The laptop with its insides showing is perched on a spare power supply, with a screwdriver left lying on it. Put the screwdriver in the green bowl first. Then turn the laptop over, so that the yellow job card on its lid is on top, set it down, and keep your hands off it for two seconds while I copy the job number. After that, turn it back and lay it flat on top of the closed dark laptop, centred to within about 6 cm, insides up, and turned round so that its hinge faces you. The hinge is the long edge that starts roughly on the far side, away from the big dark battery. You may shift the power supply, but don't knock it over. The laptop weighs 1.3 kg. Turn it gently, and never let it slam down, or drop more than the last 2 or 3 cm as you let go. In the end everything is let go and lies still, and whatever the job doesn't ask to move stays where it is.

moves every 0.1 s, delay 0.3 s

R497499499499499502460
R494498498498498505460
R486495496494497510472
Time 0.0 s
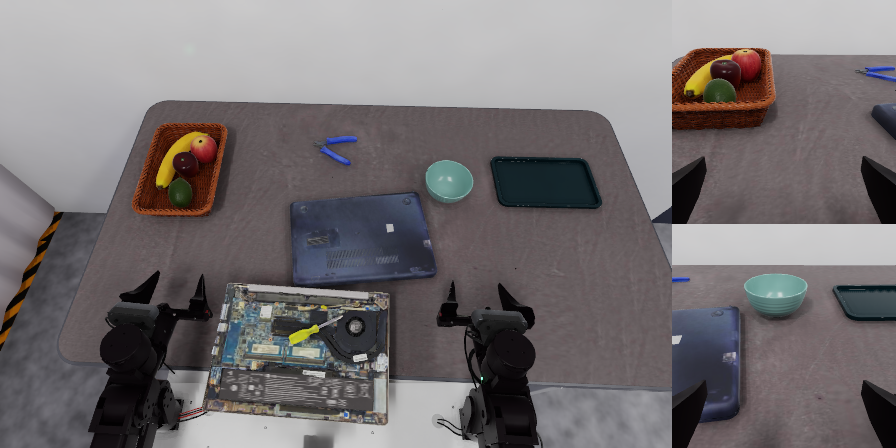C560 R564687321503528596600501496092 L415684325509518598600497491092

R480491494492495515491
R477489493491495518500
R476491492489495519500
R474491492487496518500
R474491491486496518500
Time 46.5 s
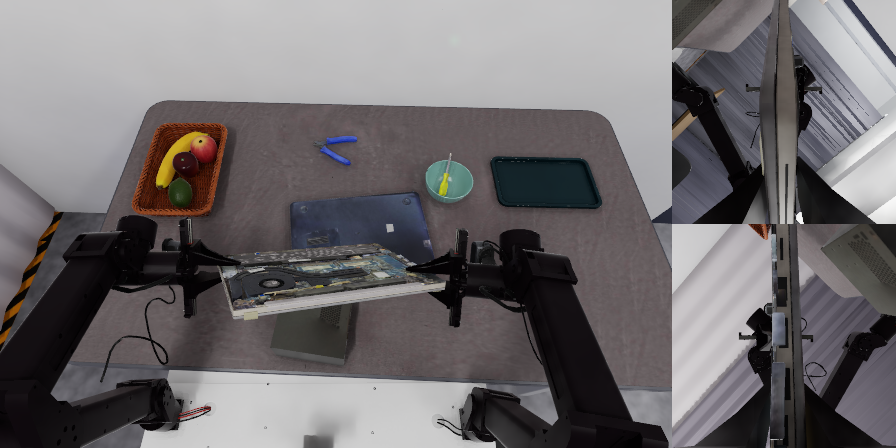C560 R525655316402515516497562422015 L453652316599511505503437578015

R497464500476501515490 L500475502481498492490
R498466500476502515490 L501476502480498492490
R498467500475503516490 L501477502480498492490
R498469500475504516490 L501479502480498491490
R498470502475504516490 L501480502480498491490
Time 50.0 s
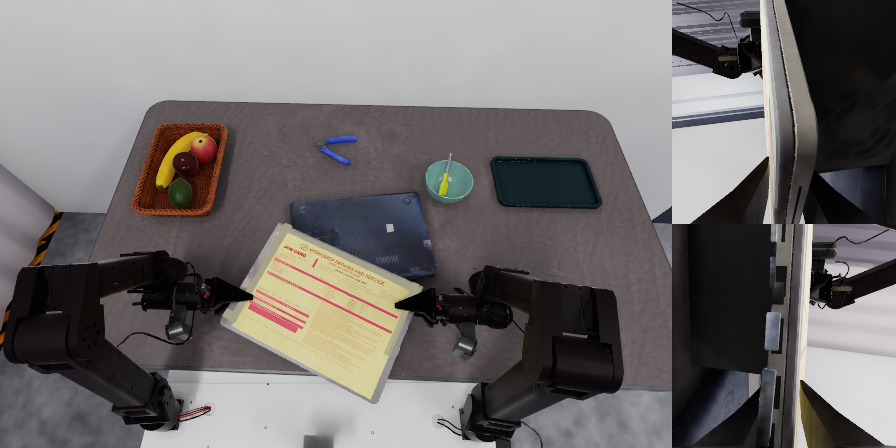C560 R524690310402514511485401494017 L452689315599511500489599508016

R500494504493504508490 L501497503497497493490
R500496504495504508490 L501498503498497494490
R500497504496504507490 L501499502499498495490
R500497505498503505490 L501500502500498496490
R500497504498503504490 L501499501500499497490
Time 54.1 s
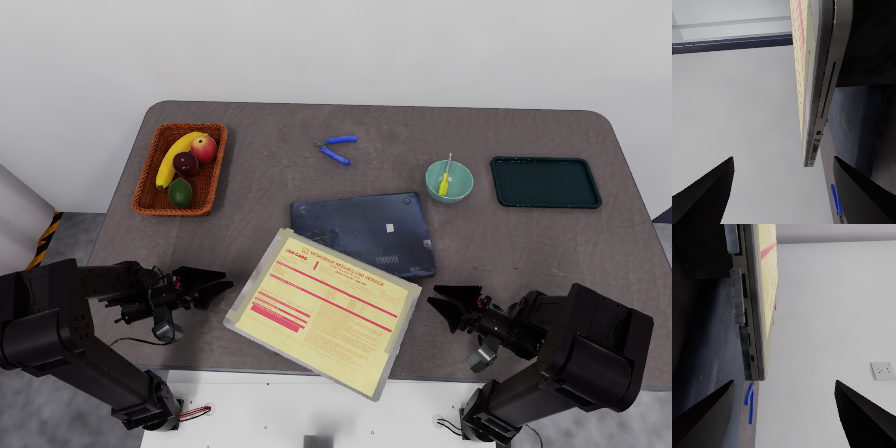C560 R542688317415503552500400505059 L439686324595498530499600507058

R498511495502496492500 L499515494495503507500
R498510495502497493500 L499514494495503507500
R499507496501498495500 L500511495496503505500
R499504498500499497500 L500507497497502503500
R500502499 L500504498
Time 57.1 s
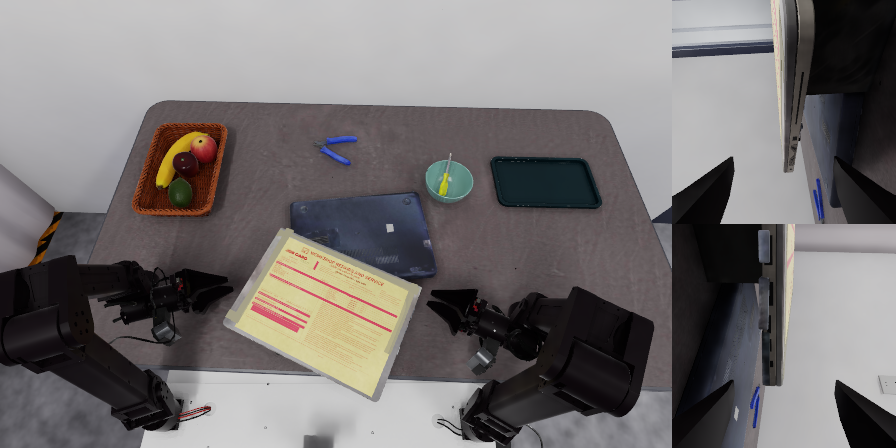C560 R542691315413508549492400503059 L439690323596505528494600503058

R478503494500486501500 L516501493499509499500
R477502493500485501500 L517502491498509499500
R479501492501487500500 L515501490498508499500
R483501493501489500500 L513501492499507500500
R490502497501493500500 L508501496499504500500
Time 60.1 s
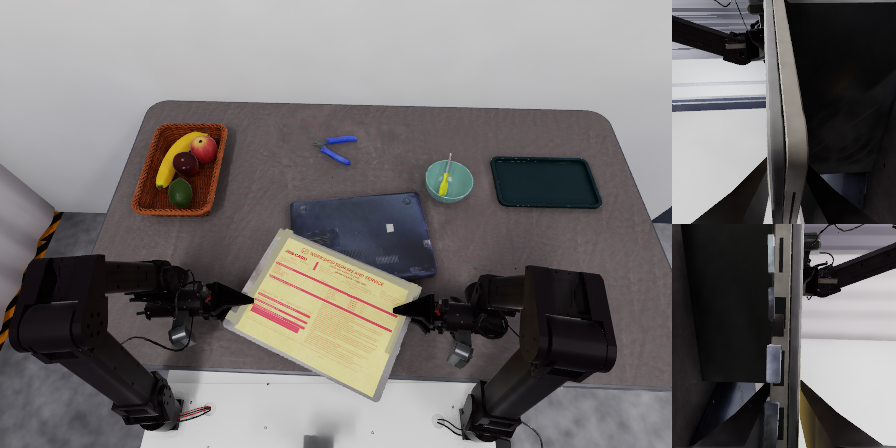C560 R523692309401508513492400502016 L452692314600507504493600501016

R500458501517500500490 L500455502523500498490
R500461502519499499490 L500458501524500499490
R500463502520499499490 L500459501525500499490
R500465503520499499490 L501461503526500499490
R500466504520500499490 L501463504527501499490
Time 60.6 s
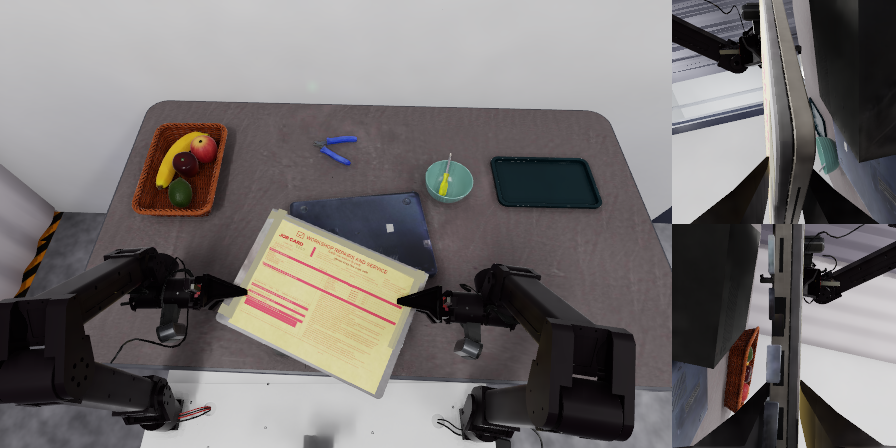C560 R523674309401508514489404475016 L452674314600508503491596526017

R501468506521500499490 L502464506527501499490
R502469508521500499490 L502465507528502498490
R503471510522500499490 L503467510528503498490
R503472511522500499490 L504468512528503498490
R503475512522500499490 L504469515528503498490
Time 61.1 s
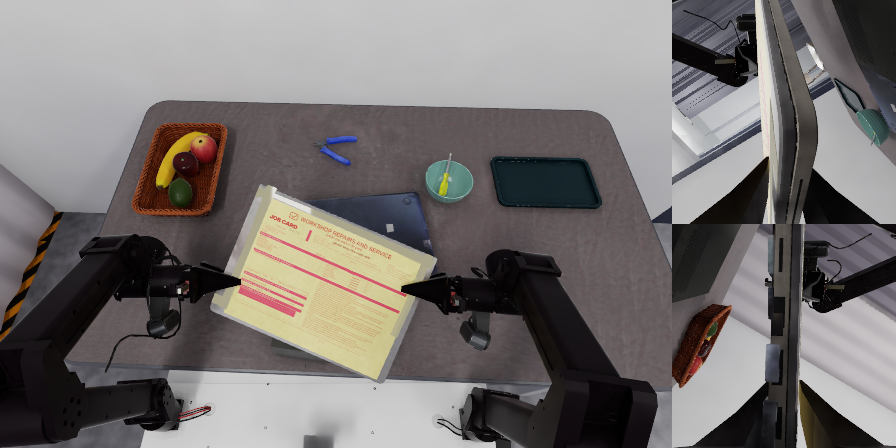C560 R523660312401508515485418445016 L452660315600509504491581557017

R504476513523500499490 L504470517529503497490
R504478515523500499490 L505473519529503497490
R504479515523500499490 L506474520528503496490
R505481517524501499490 L506476522528503496490
R505482518525501498490 L506477523529504496490
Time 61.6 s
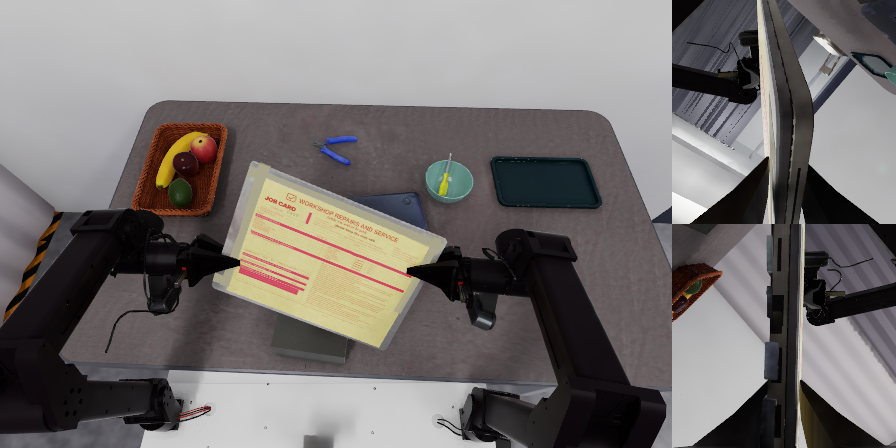C560 R525650317402507516483441421017 L453650321600510500494556582017

R505484520526501498490 L506479524529504495490
R505485521526500499490 L507481524529504495490
R506489522526500499490 L507485524528503495490
R506491522527500500490 L507486524528503494490
R506493523528500500490 L507489525528504494490
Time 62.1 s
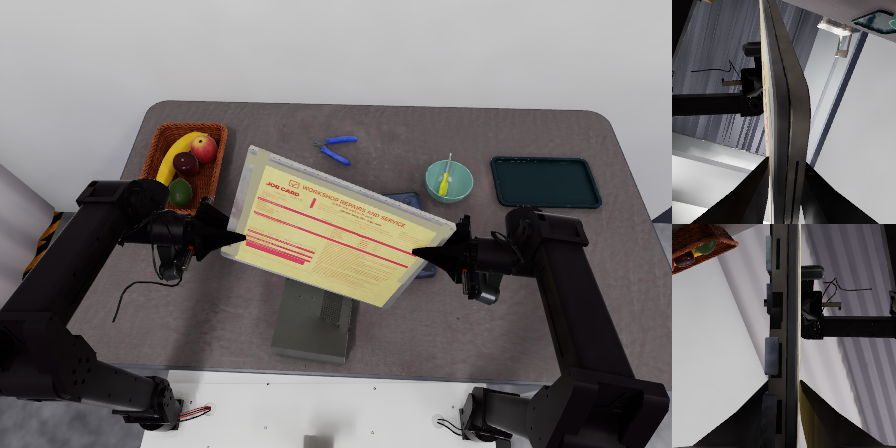C560 R527646324402508518480469407017 L456646331599510497500528596016

R506494524529500500490 L507491525528504494490
R506494525529500500490 L507493525528504493490
R506494525530499501490 L507493525528503493490
R507494525530499501490 L507493525528503492490
R507494524530499501490 L507493525528503492490
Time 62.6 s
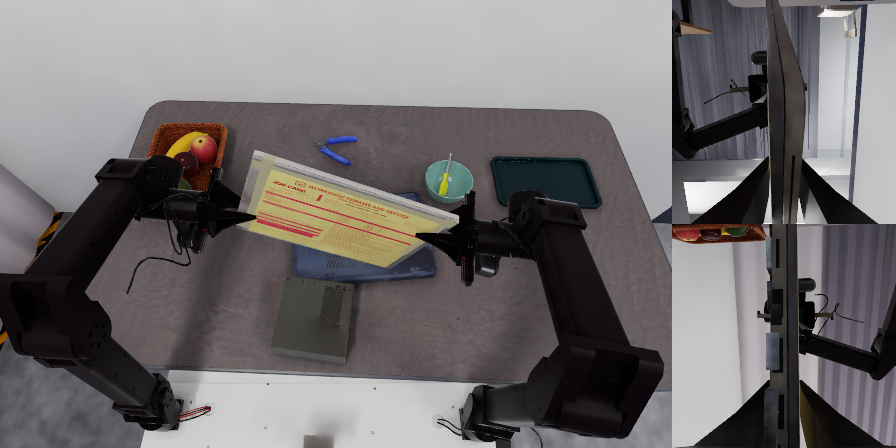C560 R530649334403510520481505402016 L459648343599511494507491599016

R506494523531499501490 L507494524528503492490
R506494523531498502490 L506495524529503492490
R506494524532498502490 L506495524529503491490
R506495523531498502490 L506496523529504491490
R505494521531498502490 L506495522529504491490
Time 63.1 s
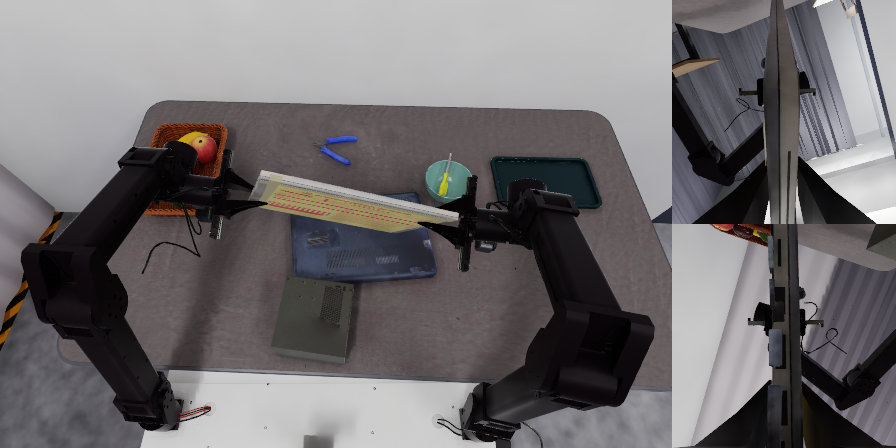C560 R533655344403512521485538409015 L462654353599512493511460591015

R504494520532497502490 L505494522530503491490
R504494520533497502490 L505494521531503491490
R504494519533497501490 L505494520531503491490
R503493518533496501490 L505495518531504491490
R503493517534496501490 L504495517531504491490
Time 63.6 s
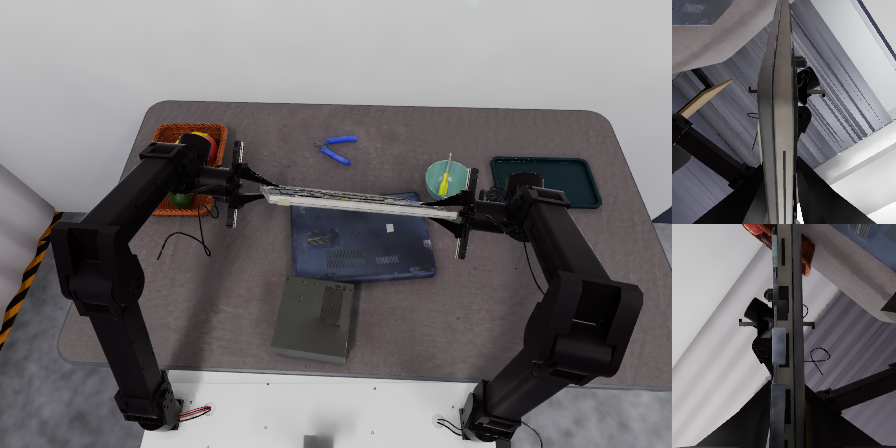C560 R536662352403512523491567426015 L465661362599511492513433573015

R503494515534496501490 L504495515530504492490
R503492514535496500490 L503493514531504492490
R502492511535496500490 L503492512531504492490
R502492509535495499490 L502493511530504492490
R501492507535495497490 L502493510528504494490
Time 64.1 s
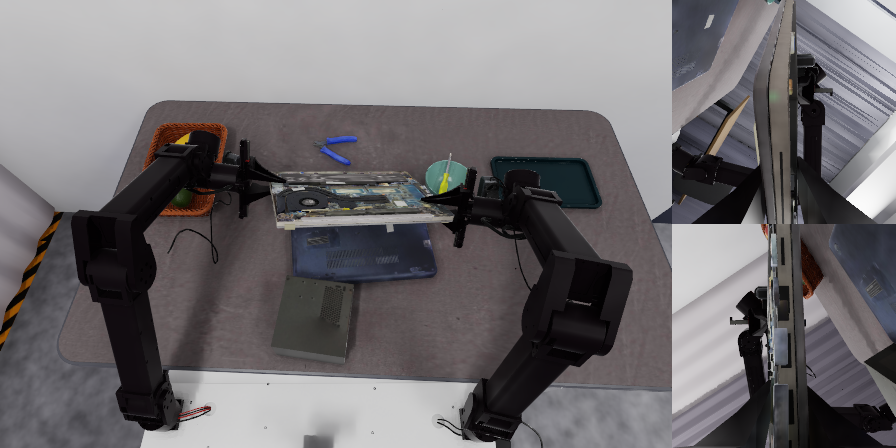C560 R538668358404512524499587452016 L467667369599511492513412546016

R501491505534496495490 L502492509526504496490
R501490503532497491490 L500492507522503502490
R501492501530498487490 L499495507518503506490
R502497499525500482490 L499501508511502513490
R502505498520501477490 L498506510505501517490
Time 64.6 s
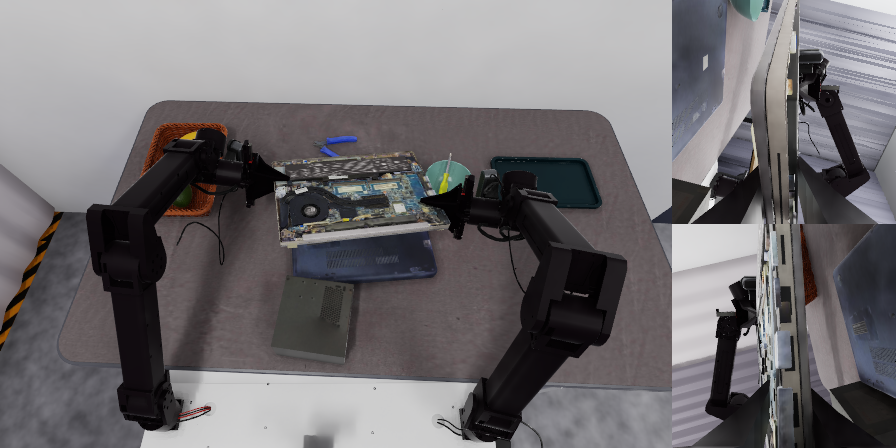C560 R538671359404513524509598481017 L468670373599512491514402515016

R502518499517501473482 L496519512502500523490
R503527500515501471479 L494529513502500525481
R504536502514501470477 L494538512503500525479
R506539505514500471475 L494541511503500524477
R507538509514499475472 L494539511504500519474
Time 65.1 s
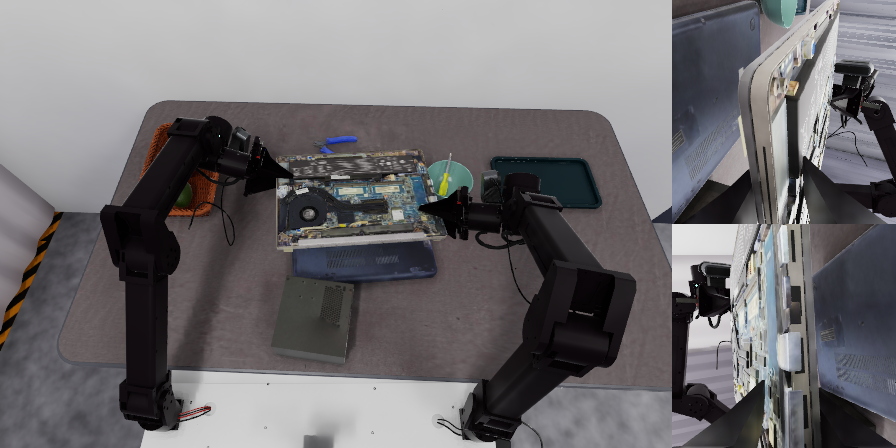C560 R537675354409533526531594490026 L469675376593536488537407507024

R508533511514499480470 L494535510504499515472
R508521514514499485469 L496521508504499509471
R508518517515498487468 L496517508504499506470
R508517518515498489468 L496517507504498504470
R508519517514498489490 L497518507503498504490
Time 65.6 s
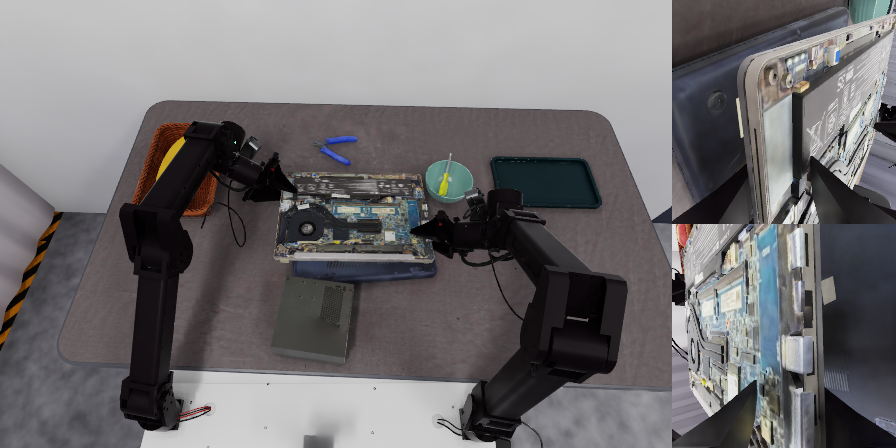C560 R536691350418552525550586489033 L468691377582556486557418505031

R508513517514498490490 L497511507503498504490
R508509518515498490490 L497506508504499504490
R508509516515498490490 L497508507503499503490
R508510516514498490490 L497509506503499503490
R508509516514498490490 L496509506503498503490
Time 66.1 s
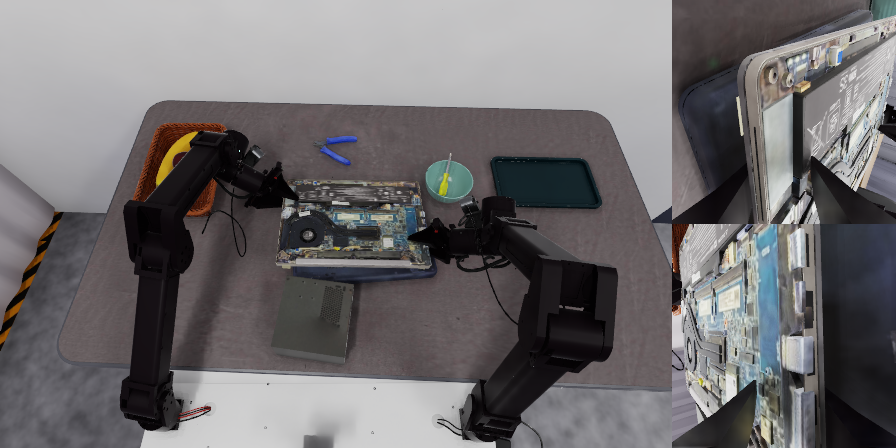C560 R536697350418552525551585489033 L468698377581557487558418504031

R508509517514498490490 L496508506503498503490
R507508517514499491490 L496507507503498503490
R507506517514499491490 L496504507503499504490
R507503517514499491490 L496501507503499504490
R508501517514498491490 L496500506503498503490
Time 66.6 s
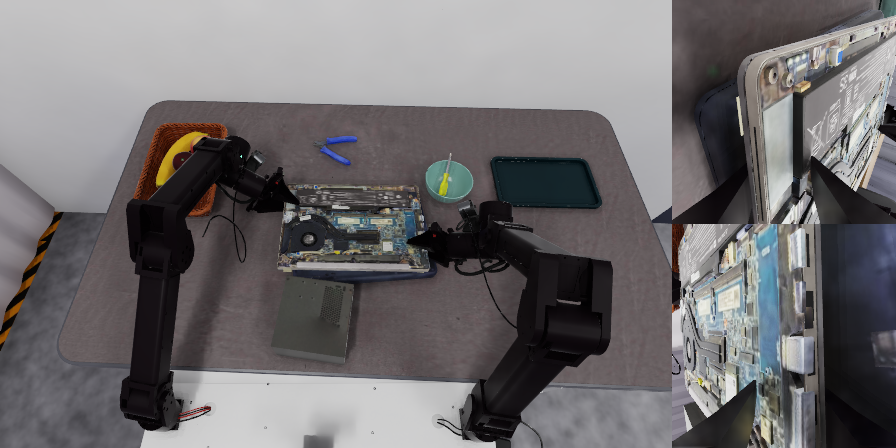C560 R537701350419553525552585489033 L468702377582556486557418504031

R508501517514498491490 L496500506503498503490
R507500517513498491490 L496499507502498504490
R507499517514498491490 L496497507503498504490
R507500515513499491490 L497499505502498503490
R506501511510499493490 L497501502500499503490
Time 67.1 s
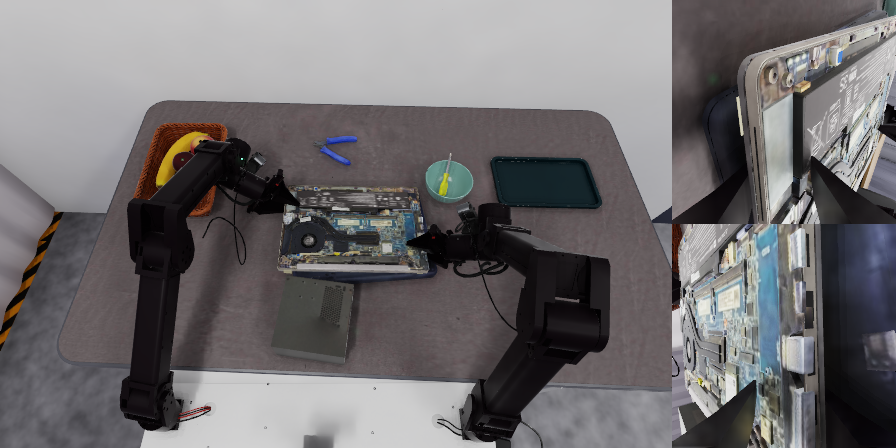C560 R537702350419553525552585490033 L468703377581556487557418503031

R505500508506500495490 L498500500
R504499505504500497490
R504500504502500498490
R503500504
R502500502
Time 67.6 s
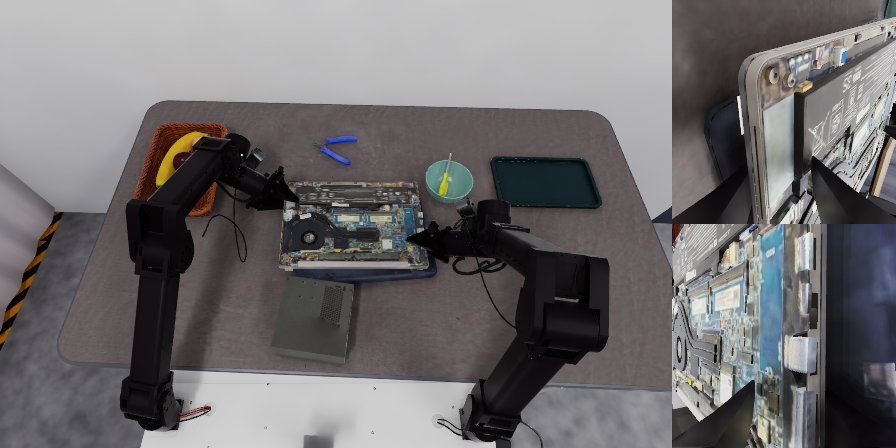C560 R537703353422555528557582499035 L468702379580559489560420501032

R502500501
R502501501
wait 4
R502501501500501500514 L498502500499500500514
R503502501 L497503500
R505501499 L495502501
R495498489495498508492 L503495504504501493491
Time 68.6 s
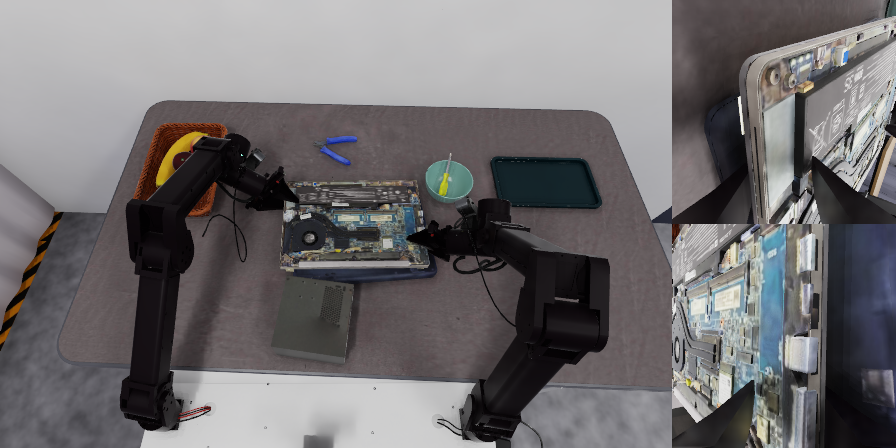C560 R538703354423556529559581501036 L468702378579560489560420503033

R493499484492498510491 L502498503505502494490
R491499481491497511494 L500500503505503495494
R491498480490497511500 L499500504505503495500
R490497480490497512500 L499499504505503496500
R489495480490497512500 L500499503505503496500
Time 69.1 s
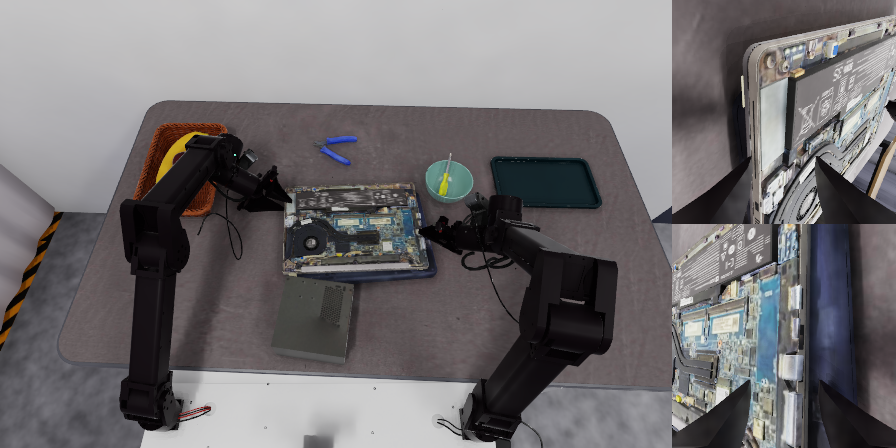C560 R546703358430561537567574505039 L462702378578562489563422508036

R489493480490497513500 L500499502504503496500
R490488480491497513500 L499496502504503496500
R490486480491497513500 L498493503504503496500
R488479480491497513500 L499487501504503496500
R486474479491497514500 L501483500504503496500
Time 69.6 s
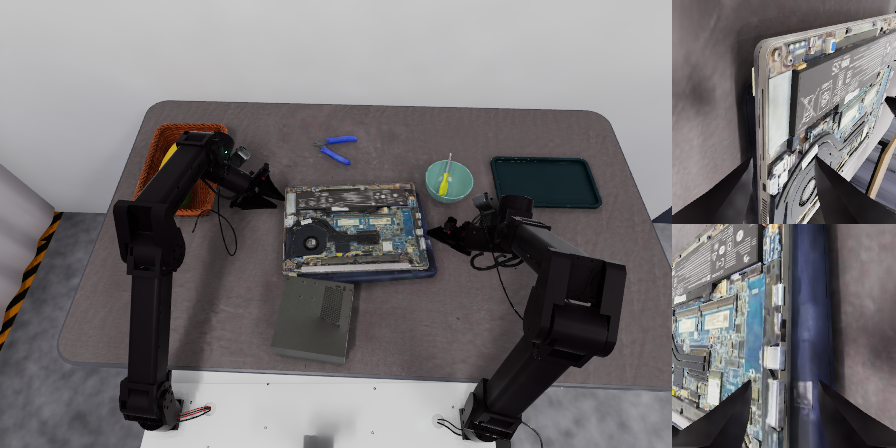C560 R550702357431563536568573505039 L459700378578562489562422507036

R484465477491498514500 L503474498504503496500
R483459476491498514500 L505465497505502496500
R482463478491498514500 L505469497505502496500
R482471479491498515500 L506476499504502496500
R481485481490498515500 L506490501503502496500
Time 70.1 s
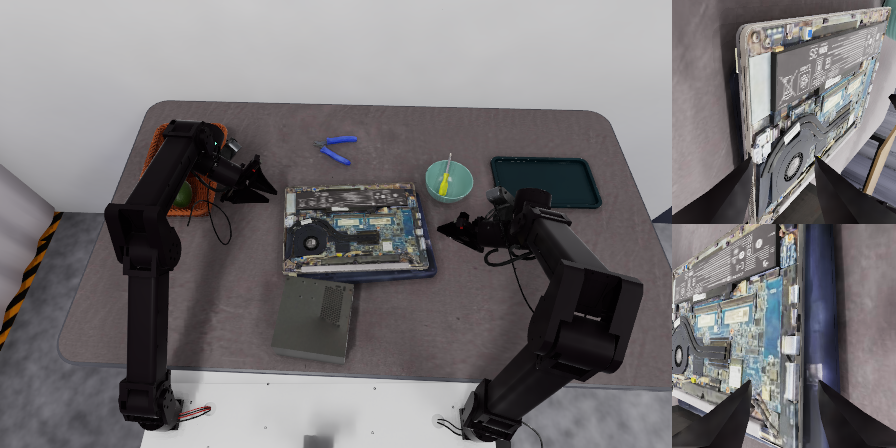C560 R554692355431563535569572505039 L455690377578561488562422507036

R480491484491498514500 L507499503504503496500
R480494486491499514500 L507504505504503496500
R480494487492499514500 L507504505504502496500
R480494487492499514500 L508505505504502496500
R480495487492499514500 L508504506505502496500
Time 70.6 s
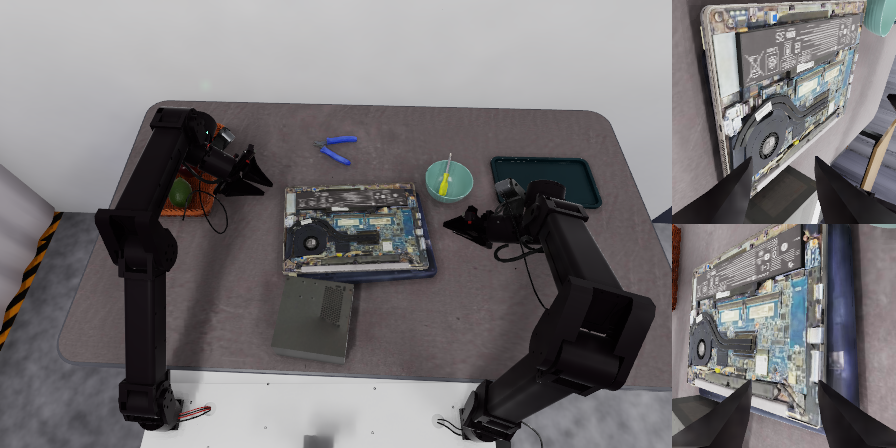C560 R554684352431563535569573505039 L455681375578561489562422506036

R484495489493499512500 L506501505504502497500
R489495494496499509500 L504502502
R493496497498499506500 L502501500
R496498499499500503500
R498499499
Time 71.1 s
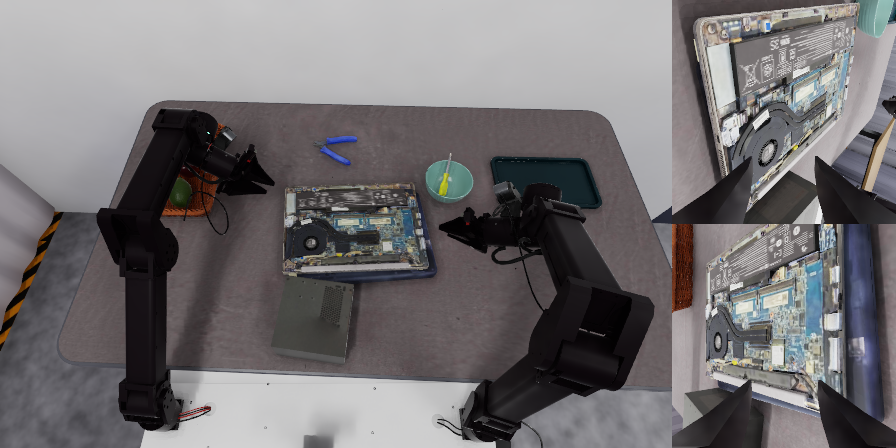C560 R551683350425558531561579501039 L456682377580560489560420503036

hold
hold
hold
hold
hold
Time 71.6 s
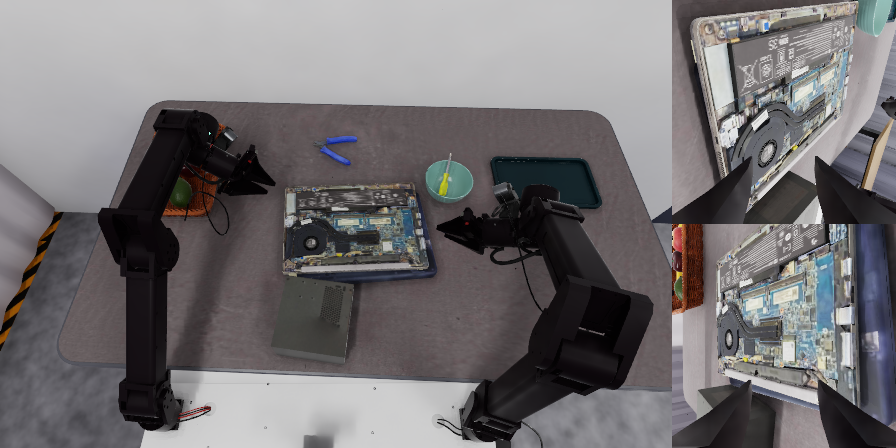C560 R550683349423556530559581500039 L456682377580559489560420503036

hold
hold
hold
hold
hold
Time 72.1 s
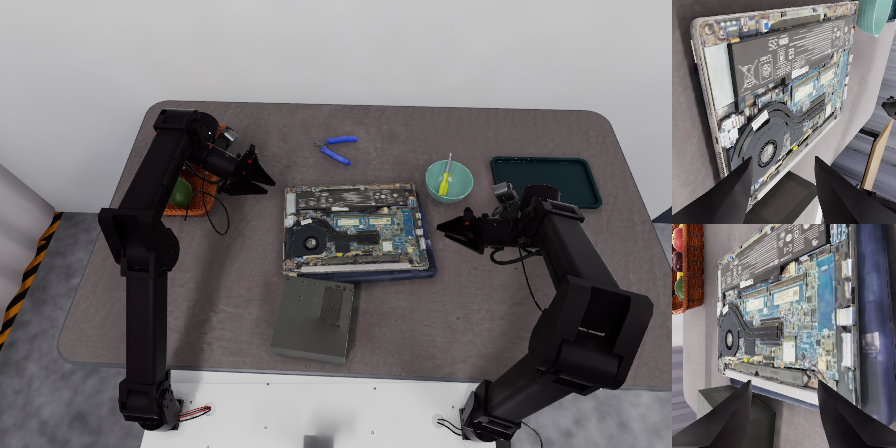C560 R550682349423556530559581500039 L456682377580559489560420503036

hold
hold
hold
hold
hold
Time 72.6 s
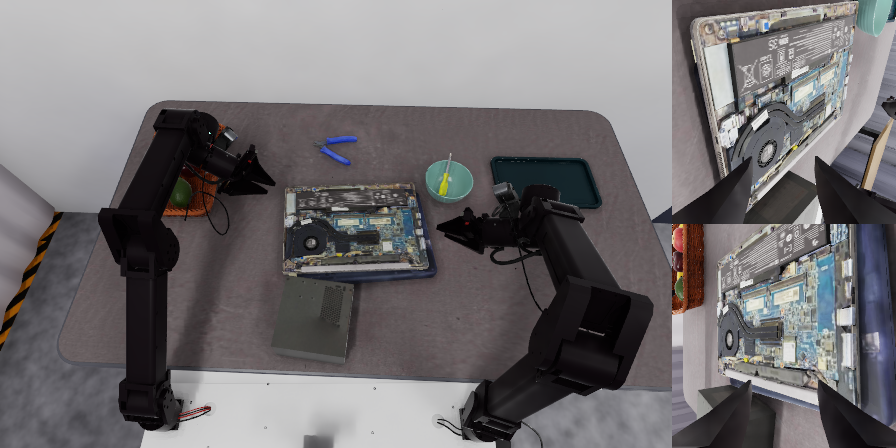C560 R550682349423556530559581500039 L456682377580559489560420503036

done
